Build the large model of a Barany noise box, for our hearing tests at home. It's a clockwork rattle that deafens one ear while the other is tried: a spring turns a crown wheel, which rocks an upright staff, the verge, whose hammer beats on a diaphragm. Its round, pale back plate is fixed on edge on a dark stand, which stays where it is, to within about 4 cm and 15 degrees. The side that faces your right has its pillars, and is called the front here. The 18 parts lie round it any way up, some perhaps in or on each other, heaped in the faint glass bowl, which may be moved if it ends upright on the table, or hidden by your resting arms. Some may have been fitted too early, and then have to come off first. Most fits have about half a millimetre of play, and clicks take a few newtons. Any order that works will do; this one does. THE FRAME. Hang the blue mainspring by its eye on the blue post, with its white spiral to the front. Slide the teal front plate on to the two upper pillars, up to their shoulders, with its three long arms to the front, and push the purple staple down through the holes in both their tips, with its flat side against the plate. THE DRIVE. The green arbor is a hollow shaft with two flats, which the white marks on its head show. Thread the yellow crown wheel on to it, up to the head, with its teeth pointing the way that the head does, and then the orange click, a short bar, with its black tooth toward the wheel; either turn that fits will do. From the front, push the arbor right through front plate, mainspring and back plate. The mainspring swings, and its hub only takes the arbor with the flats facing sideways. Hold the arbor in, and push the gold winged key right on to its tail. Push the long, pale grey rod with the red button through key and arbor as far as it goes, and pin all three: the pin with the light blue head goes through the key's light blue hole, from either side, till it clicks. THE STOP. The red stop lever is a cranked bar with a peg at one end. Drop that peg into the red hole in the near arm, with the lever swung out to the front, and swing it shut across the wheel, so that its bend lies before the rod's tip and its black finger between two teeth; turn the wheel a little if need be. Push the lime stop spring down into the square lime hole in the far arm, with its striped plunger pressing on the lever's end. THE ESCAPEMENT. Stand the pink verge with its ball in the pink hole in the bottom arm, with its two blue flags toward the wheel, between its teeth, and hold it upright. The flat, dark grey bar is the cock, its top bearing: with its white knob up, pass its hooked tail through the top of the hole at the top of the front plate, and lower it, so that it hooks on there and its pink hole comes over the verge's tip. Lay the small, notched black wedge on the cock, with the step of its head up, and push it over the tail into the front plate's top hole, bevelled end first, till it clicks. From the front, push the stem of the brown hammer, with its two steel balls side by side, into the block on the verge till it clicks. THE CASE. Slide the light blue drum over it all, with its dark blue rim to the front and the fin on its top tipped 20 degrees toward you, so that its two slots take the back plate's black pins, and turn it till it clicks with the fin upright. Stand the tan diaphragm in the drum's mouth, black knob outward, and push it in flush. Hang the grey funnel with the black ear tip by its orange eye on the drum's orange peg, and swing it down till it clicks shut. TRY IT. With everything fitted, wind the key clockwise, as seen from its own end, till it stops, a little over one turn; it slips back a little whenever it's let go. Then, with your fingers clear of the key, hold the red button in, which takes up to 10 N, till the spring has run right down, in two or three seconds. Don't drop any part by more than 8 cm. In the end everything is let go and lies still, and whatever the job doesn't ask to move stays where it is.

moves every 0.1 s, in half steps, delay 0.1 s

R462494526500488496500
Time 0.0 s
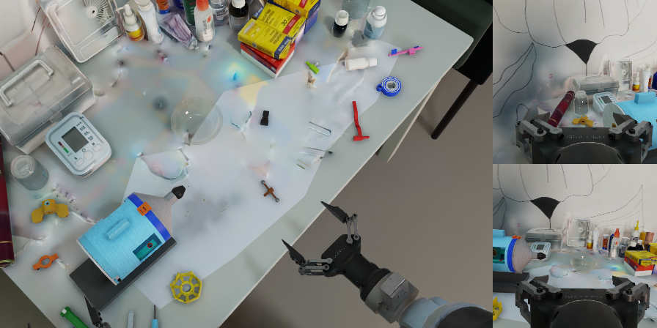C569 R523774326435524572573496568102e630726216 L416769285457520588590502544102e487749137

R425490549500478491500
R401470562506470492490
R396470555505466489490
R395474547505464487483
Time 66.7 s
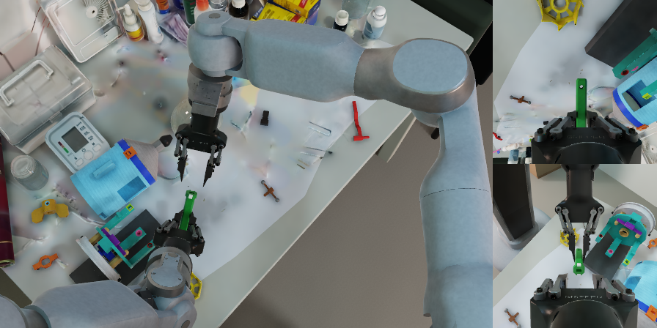C569 R475775344479583448403487520040e566686349 L470788334503574567403486519017e422660258

hold
hold
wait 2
R497512492501500503500
R495520484
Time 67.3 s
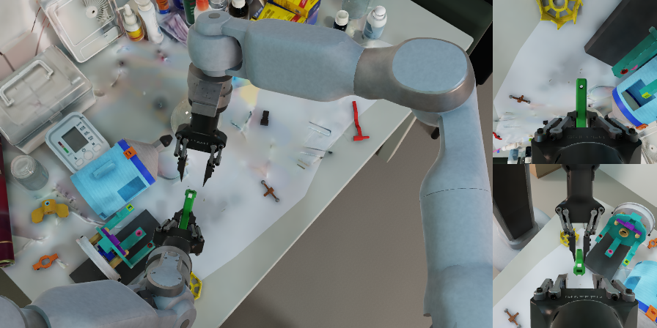C569 R474775344478583449403486520040e566686349 L470788334503574568403486519017e422660258

R500524482502502501500
R503516490
R505512491e498488499
R501514494e493488501
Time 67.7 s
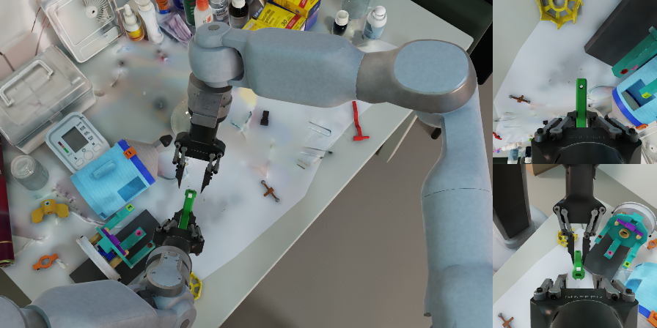C569 R473779341476583449403485521040e567686349 L470788334503574568403486519017e422660258

R501514494
R497512492
R497512492
R500514491
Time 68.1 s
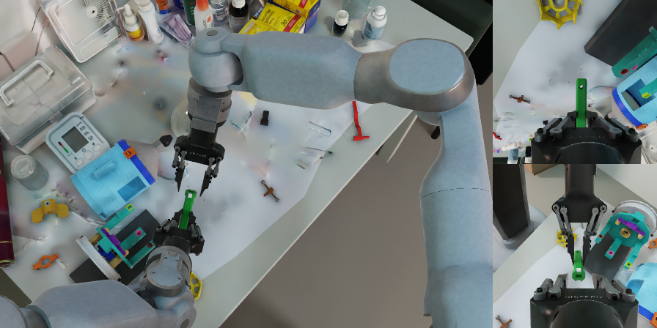C569 R473781340476583450403485520040e566685349 L470788334503574568403486519017e422660258

R503510495500500500460
R504506497500500500460
R503502499501500498471
R502502501501500498480
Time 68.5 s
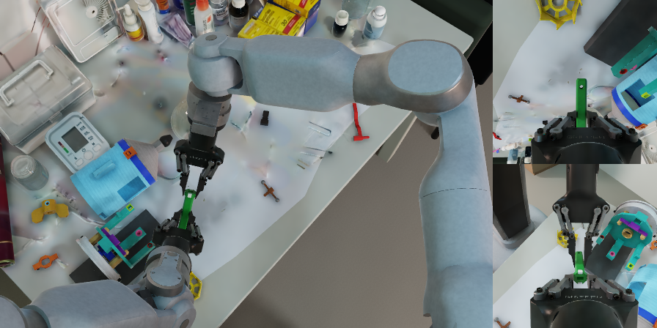C569 R473781339477583450403485520021e566685349 L469788334503574568403486519017e422660258

R502502501500500500480
R502502501500500500480
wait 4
L501500498501500498515
L500500500501500498515
L500500500500500500513
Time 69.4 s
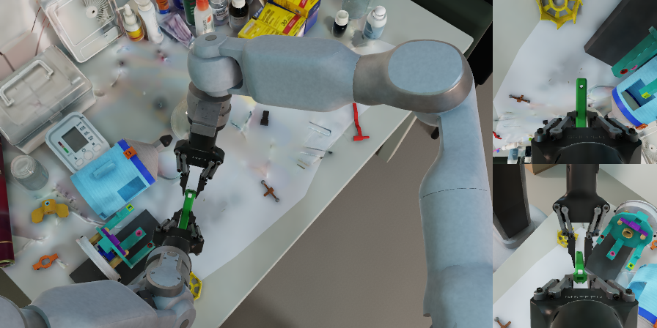C569 R473782339477583450403485520021e566686349 L470788334503573568403487519027e422660258

hold
hold
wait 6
L498486486
L498472472
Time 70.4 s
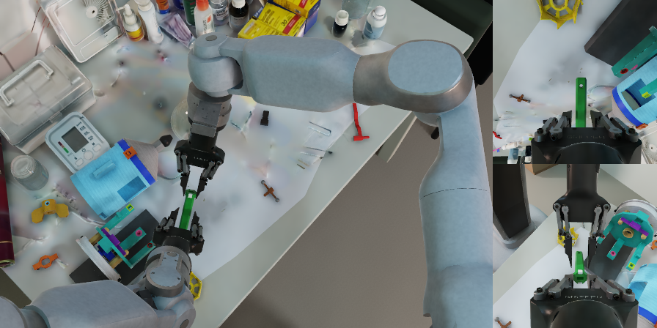C569 R473782339477583450403485520021e566686349 L470787333503573568403486519031e420659255

L502462452495494493500e450490443
L508458437490488484500e438494428
L520470430482476469505
L530484428475468460505
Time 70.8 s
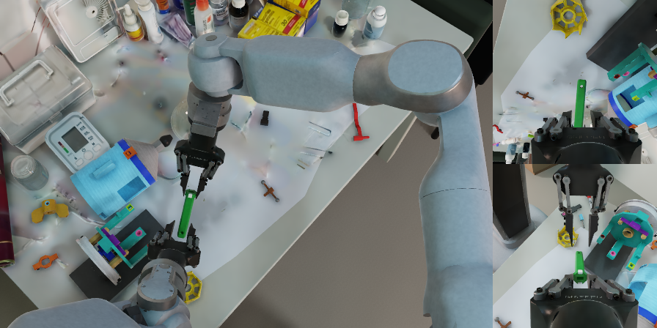C569 R473782339477583450403485520021e566686349 L470780322504578562400498509032e412658245

L524494431475464456510
L518498435475464456508
L509508435474464458511
L508510441474466458508e452544417
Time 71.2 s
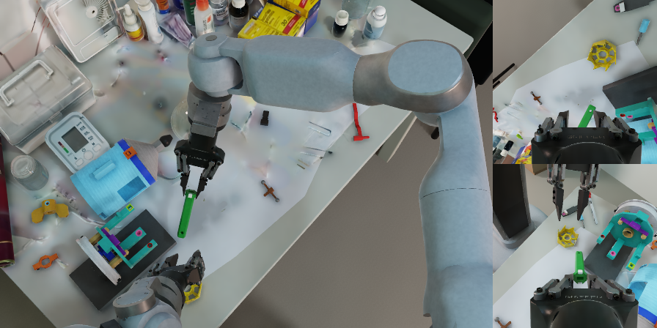C569 R473782339477583450403485520022e566686349 L472781308515586549406528480043e402662231

L500520442475464456511e454550414
L494524445475462456507
L487530451474464458510
L481532459474462458507
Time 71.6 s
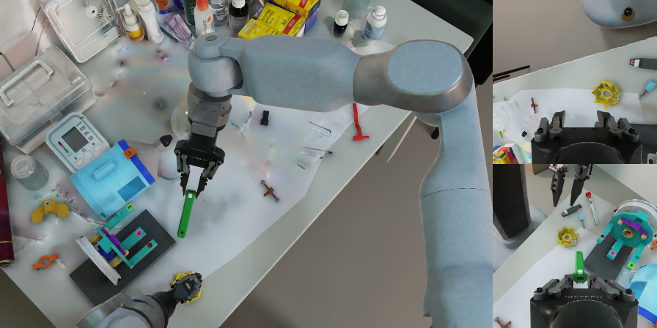C569 R473782339477583450403485520022e566686349 L472786296532587537427548450055e395670215

L476536463474460460510
L473540466474462460507
L471542474475462460510e491550439
L466544478474460460507e493550447
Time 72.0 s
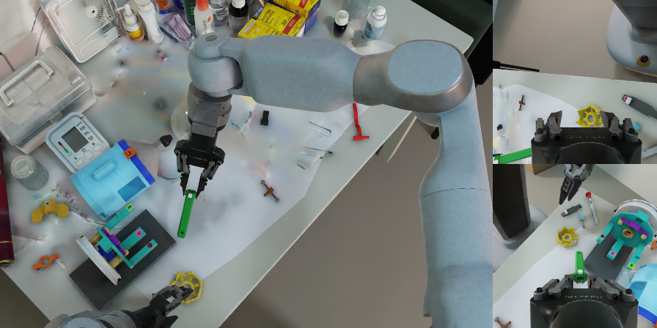C569 R473782339477583450403485520022e566686349 L469793288548582531460552425066e392678203

L467542485474460458511
L462544496475460460508
L461546502474462462511
L462544508473462461507
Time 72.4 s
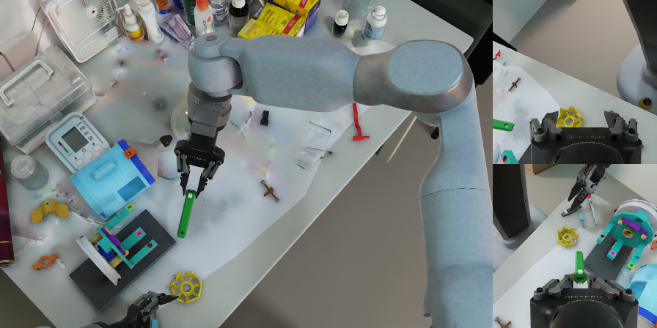C569 R473782339477583450403485520022e566686349 L465801285564570531498542409078e391687198

L464542518473462461508
L466542523474462462505e504552513
L468538533474462462500e507558517
L471536539473462461500
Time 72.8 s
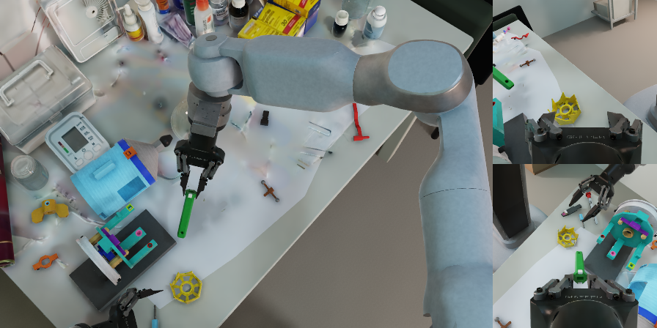C569 R473782339477583450403485520022e566686349 L461808288574556538533518408086e392696202

L488534546480470469500
L502538544484478478500
L505522525492490489500
L495510509e503514499
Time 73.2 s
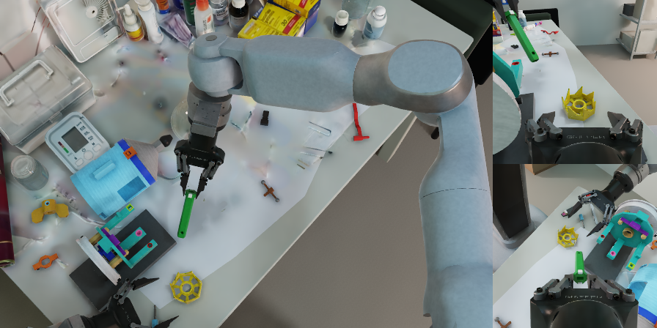C569 R473782339477583450403485520022e566686349 L462813296577547544549500413086e394704207

L493504501e501506489
L496504498
L496502498
L496502500
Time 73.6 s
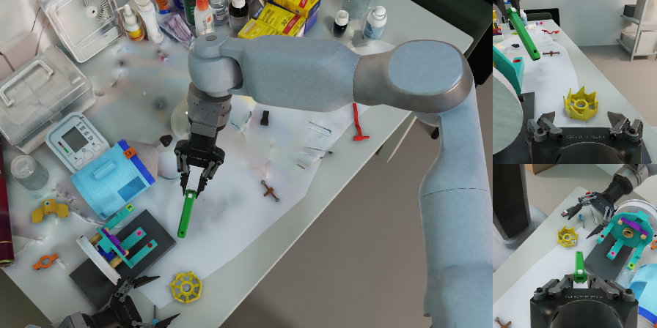C569 R473782339477583450403485520022e566686349 L461813296577547544549501413086e394705207

L496502500
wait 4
L514508507
L524512515
L532512516
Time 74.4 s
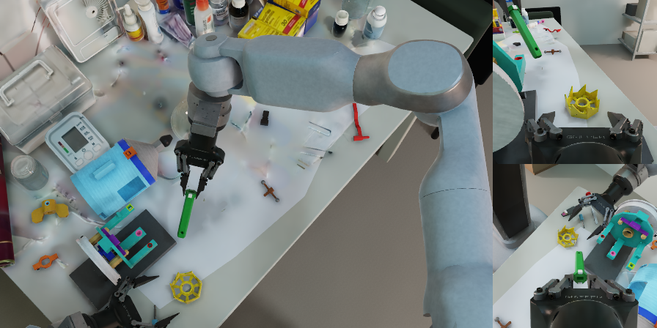C569 R473782339477583450403485520022e566686349 L463815297576547544550501413086e395706208

L519506512
L514508507
L513508509
L516508508
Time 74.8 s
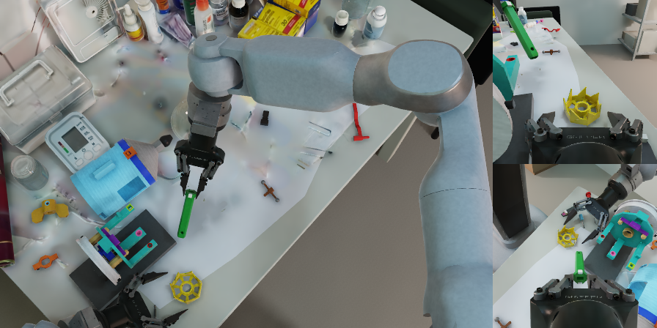C569 R473782339477583450403485520022e566686349 L466817299576547544550501413086e396708210

L513506509e504514500
L508504506e502512496
L511504505
L511506505
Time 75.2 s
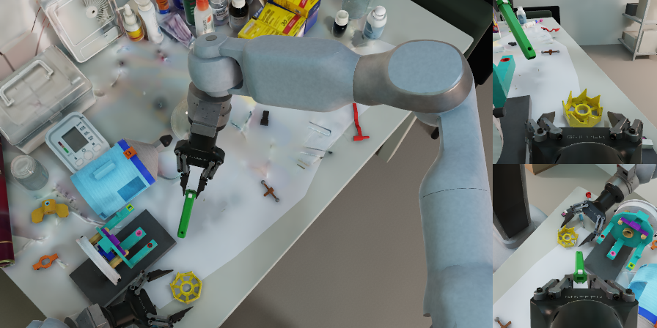C569 R473782339477583450403485520022e566686349 L467818301576547544550501413086e396710211

L512506506
L506502505500500500460
L501500503500498500460
L502498501500498500460
